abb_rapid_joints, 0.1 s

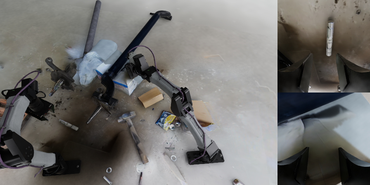R joints 34 151 143 -25 0 0, 573 -16 117, 70 47 -54, 56 -83 0, 53. L joints 12 86 75 -70 -12 -49, 259 466 156, 10 23 -97, 89 -46 -2, 46. Camera -125 -30 945, 53 -2 -85, -7 -100 -1
T_ROB_R: MoveAbsJ [33.5,151.4,143.3,-24.6,-0.1,-0.2], vmax, fine, tool0;
T_ROB_R: g_MoveTo 53.0;
T_ROB_L: MoveAbsJ [12.4,85.7,75.0,-70.4,-11.8,-49.2], vmax, fine, tool0;
T_ROB_L: g_MoveTo 45.7;

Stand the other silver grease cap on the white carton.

T_ROB_R: MoveAbsJ [33.4,138.9,132.2,-28.0,-1.1,-0.7], vmax, fine, tool0;
T_ROB_R: g_MoveTo 53.6;
T_ROB_L: g_MoveTo 46.1;
